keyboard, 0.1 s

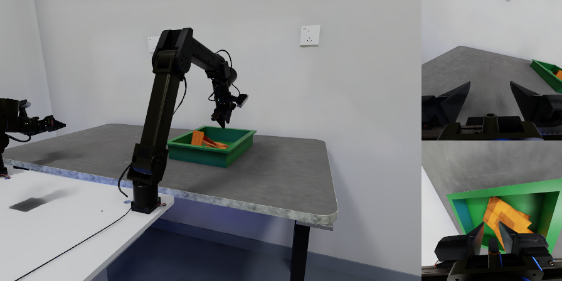R 58 196 1002, 14 91 39, -50 41 -77, 33. L -631 210 1005, 41 24 88, 90 -22 -36, 88. Camera 331, 0 26 97, 100 0 0

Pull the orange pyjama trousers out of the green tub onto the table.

R> d8 f9 w9 k3 e5 j3 x1
